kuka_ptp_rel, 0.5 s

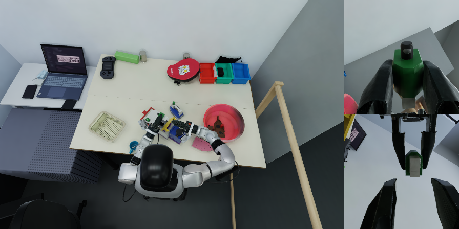R joints -45 -70 55 -4 -56 -26 -40, 290 -44 212, 26 96 8, -52 7 85, 33. L joints -4 8 -19 -22 -84 6 -13, 314 26 228, 75 -43 51, -55 2 83, 24. Camera -127 -45 1083, 47 1 -88, 6 -100 2

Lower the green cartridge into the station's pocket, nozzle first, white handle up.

R: PTP_REL {A1 0.22, A2 0.30, A3 -0.51, A4 0.23, A5 -0.20, A6 -0.33, A7 0.13}
R: GRIP(34.5)
L: GRIP(10.5)
